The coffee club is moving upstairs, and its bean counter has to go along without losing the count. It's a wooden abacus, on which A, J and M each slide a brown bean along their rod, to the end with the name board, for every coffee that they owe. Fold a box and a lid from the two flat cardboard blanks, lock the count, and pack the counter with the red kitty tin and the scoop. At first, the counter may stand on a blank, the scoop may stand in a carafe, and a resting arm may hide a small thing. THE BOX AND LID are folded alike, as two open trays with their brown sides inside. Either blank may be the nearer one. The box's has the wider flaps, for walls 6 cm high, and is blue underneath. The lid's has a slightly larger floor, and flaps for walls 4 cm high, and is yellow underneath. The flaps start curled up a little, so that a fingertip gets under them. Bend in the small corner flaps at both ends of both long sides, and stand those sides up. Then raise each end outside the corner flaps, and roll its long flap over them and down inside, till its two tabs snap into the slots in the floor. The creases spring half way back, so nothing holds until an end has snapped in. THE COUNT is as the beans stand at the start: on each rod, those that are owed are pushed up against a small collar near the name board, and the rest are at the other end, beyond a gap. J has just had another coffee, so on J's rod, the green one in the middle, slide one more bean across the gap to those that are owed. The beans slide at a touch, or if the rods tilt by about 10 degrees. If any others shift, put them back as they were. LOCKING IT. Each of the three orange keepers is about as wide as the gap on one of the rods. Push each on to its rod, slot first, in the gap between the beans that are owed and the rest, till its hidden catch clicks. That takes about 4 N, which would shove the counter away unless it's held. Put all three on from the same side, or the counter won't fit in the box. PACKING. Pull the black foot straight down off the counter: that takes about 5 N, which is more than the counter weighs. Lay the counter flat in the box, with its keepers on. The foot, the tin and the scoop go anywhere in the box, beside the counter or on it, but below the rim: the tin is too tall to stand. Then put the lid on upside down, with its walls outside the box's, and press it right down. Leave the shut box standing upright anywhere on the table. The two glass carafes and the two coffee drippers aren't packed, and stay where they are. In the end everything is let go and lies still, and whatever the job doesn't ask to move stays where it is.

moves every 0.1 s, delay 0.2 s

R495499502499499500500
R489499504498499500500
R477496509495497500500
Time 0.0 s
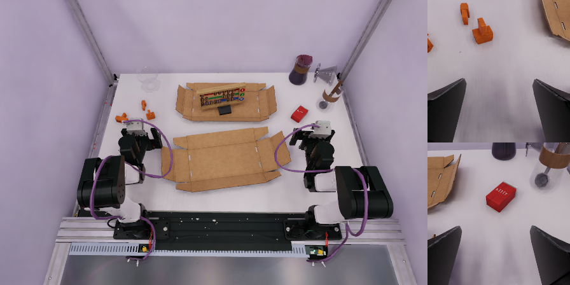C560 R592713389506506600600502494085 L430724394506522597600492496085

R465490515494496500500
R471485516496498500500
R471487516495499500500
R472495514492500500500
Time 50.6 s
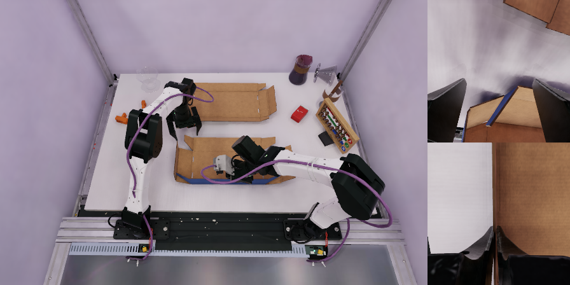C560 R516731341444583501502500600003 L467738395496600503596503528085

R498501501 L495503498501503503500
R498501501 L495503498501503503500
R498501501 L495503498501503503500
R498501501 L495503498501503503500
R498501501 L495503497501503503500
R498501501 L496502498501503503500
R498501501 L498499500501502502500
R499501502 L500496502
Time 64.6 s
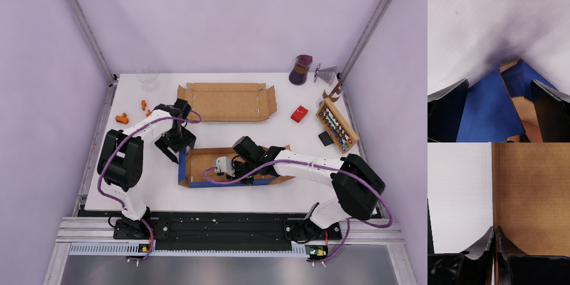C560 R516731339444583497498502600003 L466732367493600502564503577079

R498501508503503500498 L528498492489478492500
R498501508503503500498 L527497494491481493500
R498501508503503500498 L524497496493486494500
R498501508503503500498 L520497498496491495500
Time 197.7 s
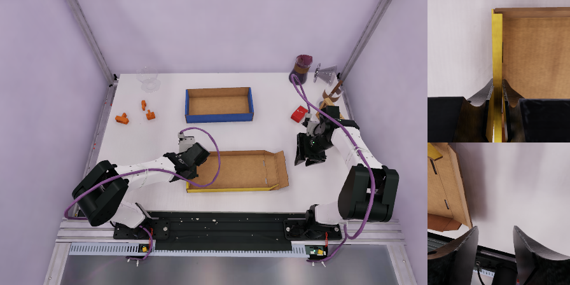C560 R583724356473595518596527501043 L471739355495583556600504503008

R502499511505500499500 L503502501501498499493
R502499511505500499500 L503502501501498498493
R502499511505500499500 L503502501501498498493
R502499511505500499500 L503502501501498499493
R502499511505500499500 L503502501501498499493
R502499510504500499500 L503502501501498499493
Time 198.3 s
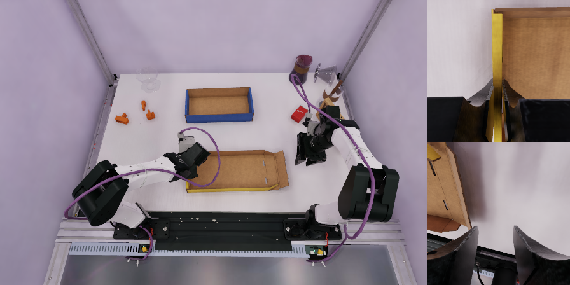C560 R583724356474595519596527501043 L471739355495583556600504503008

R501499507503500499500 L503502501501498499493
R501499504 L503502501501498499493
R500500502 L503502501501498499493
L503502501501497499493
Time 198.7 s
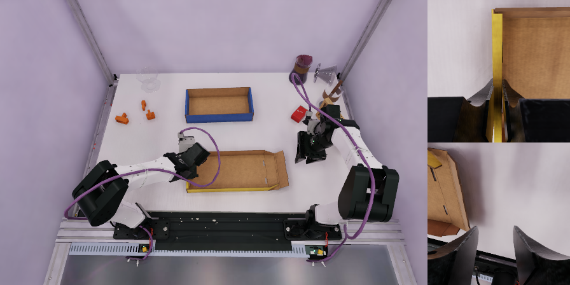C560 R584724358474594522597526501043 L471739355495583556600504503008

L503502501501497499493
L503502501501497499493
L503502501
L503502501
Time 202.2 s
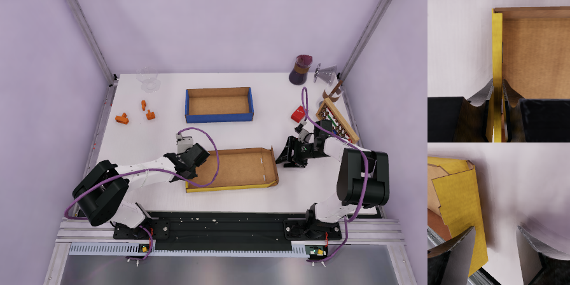C560 R566737362437572528575566498050 L469739355491582556600505508008

R479495482494496513500 L509501501500502497493
R478493482494496515496 L511502501500502497493
R476492481494496516500 L512502501500502497493
R475490481494496517500 L514503501500502497493
R475490480494496518500 L514503501500502497493
R474489480494495518500 L514503501500502497493
R472488480494495519500 L514503501500502497493
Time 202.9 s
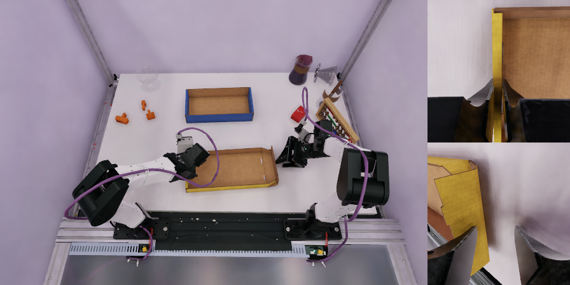C560 R566737362436571528574567498046 L469739355491582557600505508008

R470487479495495519500 L514503501500502497493
R467486479494495519500 L514503501500502497493
R465486478494495520500 L514503501500502497493
R464485477494494519500 L515503501500503497493
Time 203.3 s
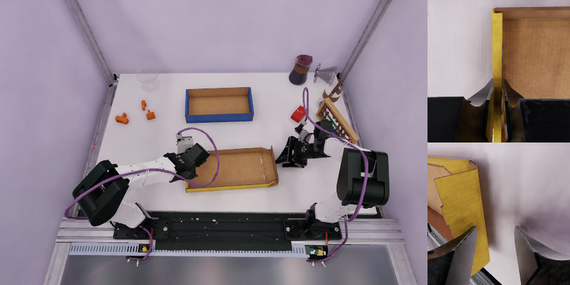C560 R565737362435570529573568498046 L469739355490582557599506508008

R464485476494493519500 L516503501499503496493
R466485475494492518500 L516503501499503496493
R467486474494492517500 L517503501499504496493
R478490478495494513500 L517503501499504496493
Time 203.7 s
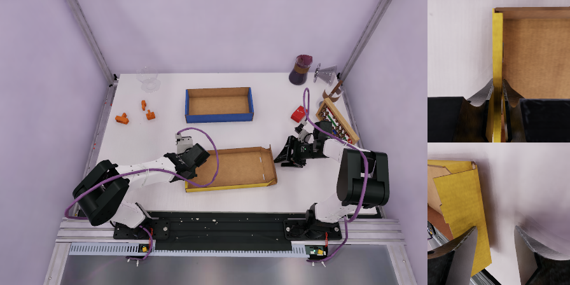C560 R561735362431566529569572498046 L469739355489581557599506509008

R486493481495497509500 L517503501499504496493
R489495484496497508500 L517503501499504496493
R490495485497497507500 L517503501499504496493
R491496485497497506500 L517503501499504496493
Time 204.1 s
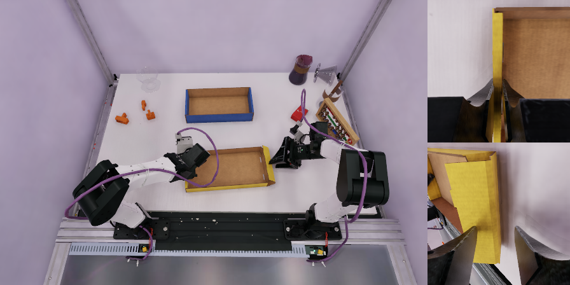C560 R558734360427563526565576498046 L469739355490581557599506509008

R491496485497497506500 L517503501499504496493
R491496485497497506500 L517503501499504496493
R491496486497497506500 L517503501499504496493
R492496486497497505500 L517503501499504496493
R492496486497497505500 L517503501499504496493
R492496486497497505500 L517503501499504496493
R492496486497497505500 L517503501499504496493
R492496486497497505500 L517503501499504496493
R492497487497497505500 L517503501499504496493
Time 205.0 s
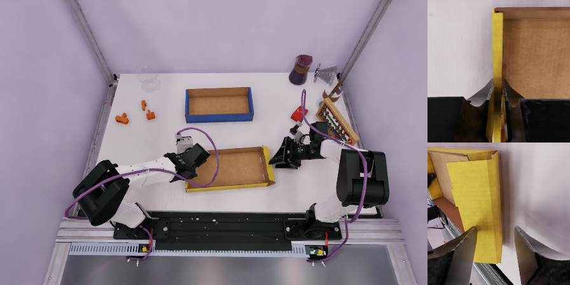C560 R558734360426562526564577498046 L469739355490581557599506509008

R494497490498498504500 L517503501499504496493
R497498495 L516503501499504496493
R499499498 L517503500499504496493
L517503501499504496493
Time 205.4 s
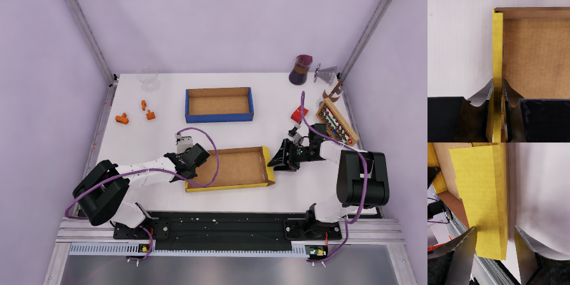C560 R556733357423560522560580496046 L469739355490581557599506509008

L516503501499504496493
R495500503501498501494 L516503500499504496493
R491501508501496501494 L514502500499504496493
R485501510501495498491 L513502500499504496493
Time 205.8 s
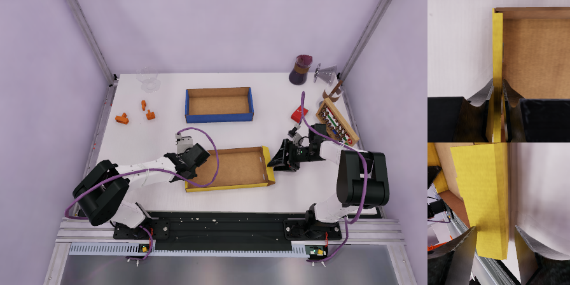C560 R556733357423559522560580496045 L469739355490581557599506509008

R483502514501497495495 L513502500499504496493
R485502515503499488495 L512502500499504496493
R487502516504501482500 L511501500499504496493
R490502517505502477500 L511501500499504496493
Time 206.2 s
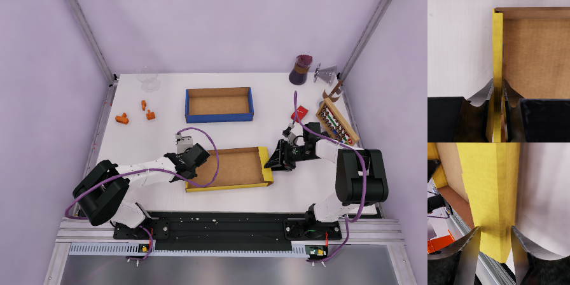C560 R550734356423561516562578499036 L469739355490581557599506509008

R492500518506503474500 L511501500499504496493
R495501517506504473500 L511501500499504496493
R496502517506504473500 L512501500499504496493
R496503517507504474500 L512501499499504496493
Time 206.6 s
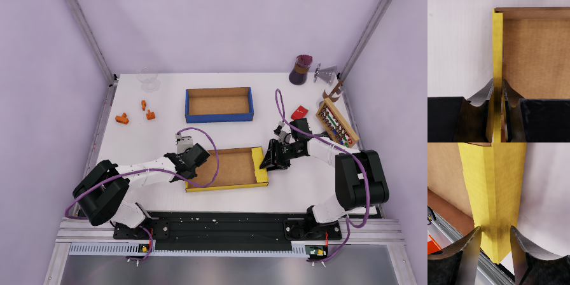C560 R548735356439578515579562502035 L469739355490581557599506509008

R497504517507504474500 L512501499499504496493
R498505517507504475500 L512501500499504496493
R498506517507504474500 L511501500499504496493
R499507517506504474493 L511501500499504496493
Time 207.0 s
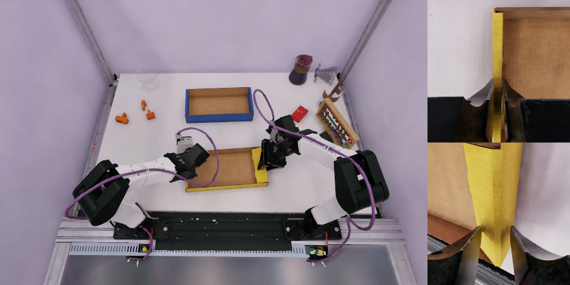C560 R548735356458589516591542505035 L469739355490581557599506509008

R500508517507505474493 L512501499499504496493
R501509517507505474491 L512501500499504496493
R500509517508505474495 L512501499499504496493
R500507517507505483495 L511501500499504496493
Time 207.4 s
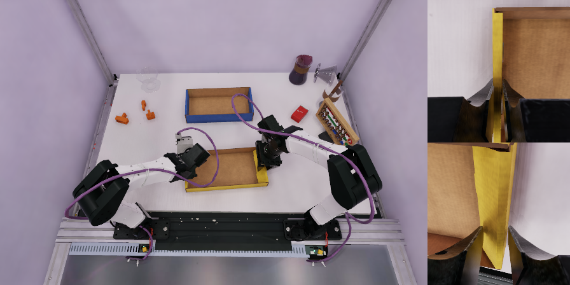C560 R548737356485597518599514508028 L469739355490581557599506509008

R500505516506505492500 L512501499499504496493
R500502516506505499500 L511501500499504496493
R499501516505504502500 L512501499499504496493
R500501516505504502490 L511501500499504496493
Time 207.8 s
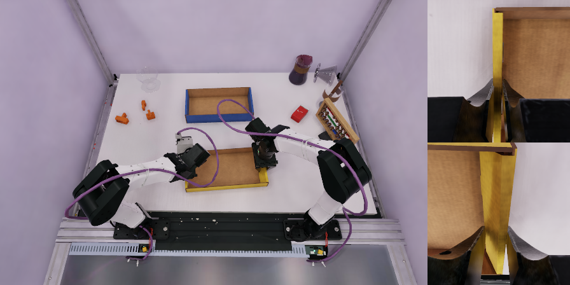C560 R549738356498598519600500508025 L469739355490581557599506509008

R501501516506503501490 L512501499499504496493
R500501515506502501486 L511501500499504496493
R500501515506502501491 L512501499499504496493
R501501516507502501484 L511501499499504496493
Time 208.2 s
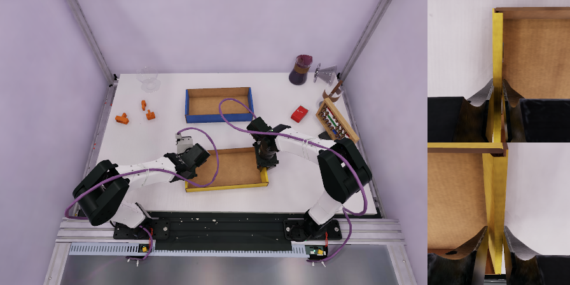C560 R550738356498598518600501506016 L469739355490581557599506509008

R500501516506501501487 L512501499499504496493
R499501515506501502491 L511501500499504496493
R498501515506501501492 L511501499499504496493
R497501515506501501492 L511501499499504496493
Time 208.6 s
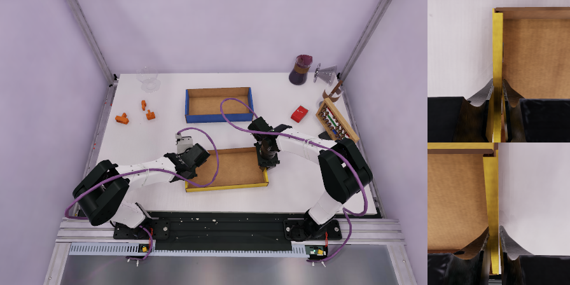C560 R551738356499598518600500505009 L469739355490581557599506509008

R497501515506500501492 L512501499499504496493
R498501515506501501492 L511501499499504496493
R498501515506501501492 L511501499499504496493
R498501515506501501492 L511501499499504496493
R497501515506501501492 L511501499499504496493
R498501515506501501492 L511501499499504496493
R497501515506501501492 L511501499499504496493
R497501515506500501492 L511501499499504496493
R497501515506500501492 L512501499499504496493
R497501515506500501492 L511501499499504496493
R497501515506501501492 L511501499499504496493
R497501515506500501492 L511501500499504496493
R497501514506500502492 L511501499499504496493
R496501514506500502522 L512501499499504496493
R496501514506500502522 L511501499499504496493
R496500514506500501520 L511501499499504496493
R500500508504500499500 L511501499499504496493
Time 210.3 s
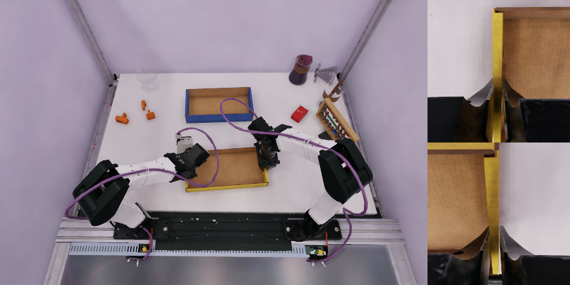C560 R549739358496598520600503505028 L469739355490581558599506509008

R504500504 L511501499498504496493
R505501503 L511501498498504496493
R506501502501501497500 L511501498498504496493
R506486502 L511501498498504496493
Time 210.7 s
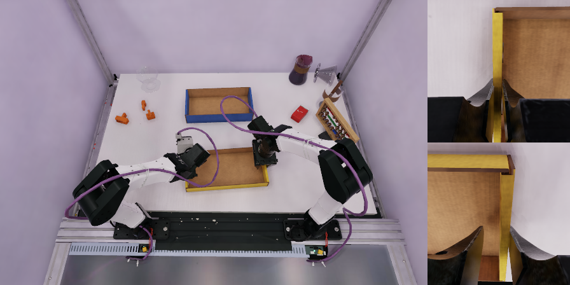C560 R548738360494597523600504505030 L469739355490581558599506509008

R506471502 L511501498498504496493
R506465502501501497500 L511501498498504496493
R506453504 L510501498498504497493
R507448504 L510501498498503497493
R508454503 L508502497498503497493
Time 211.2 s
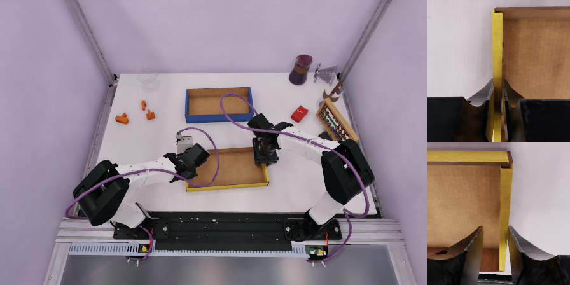C560 R548732360495597522600504505030 L470739356491581558600505509008

R518460510503501498500 L508502497498503497493
R530470513503501497500 L507502497497502497493
R535476515503502496500 L507502497497502497493
R534477524506501496500 L506502497497502498493
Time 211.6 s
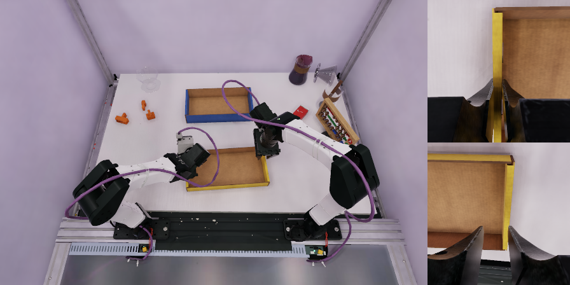C560 R550721363493596526600506505030 L470739356491581559600505508008

R530477530508500497500 L507502496497502497493
R527479531509499497500 L507502496497502497493
R519482537510499498500 L507487496497499497493
R510485544510499498500 L507472496497496497493
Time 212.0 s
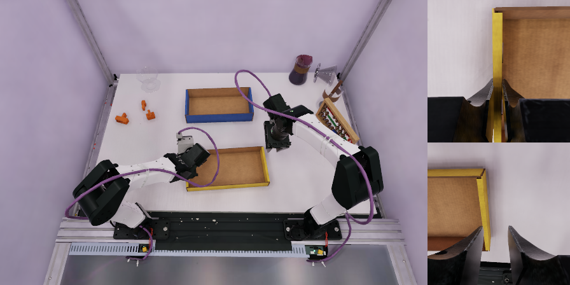C560 R558718369495596529600505502030 L470739356491581559600505508008

R503488546509499498500 L507462496497495498493
R497493551508500498500 L504455498498492497493
R495497551508501498500 L501453498499491497493
R494497552508501498500 L497455497500490497493
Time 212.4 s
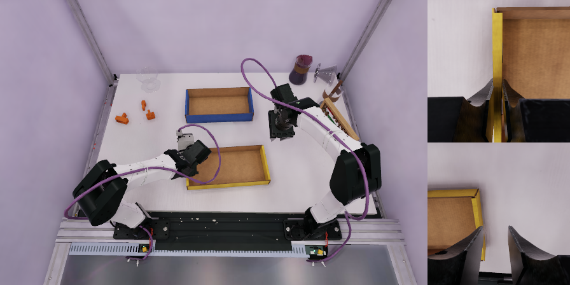C560 R560714381494593537600505504030 L471733356489582557599505511008

R493496554509502498505 L493459500501486496493
R494495556510502497505 L489464502502483495493
R495495555510503497500 L486468504503481495493
R496495555510503497500 L482471507504480494493
